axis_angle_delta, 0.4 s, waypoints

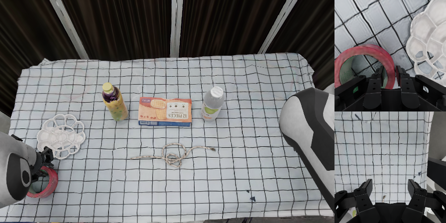R 412 -354 249, 0 0 -100, -100 -4 0, 63. L 330 408 36, 1 0 -100, 89 -46 0, 23. Camera 194 -22 877, 40 3 -92, 4 -100 -1

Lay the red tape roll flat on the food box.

right position: 0.0 0.1 -0.1; rotation: -0.80 0.01 0.59 0.2; gripper: 6.3
left position: 0.1 -0.2 0.9; rotation: -0.39 0.10 -0.92 0.4; gripper: 0.0
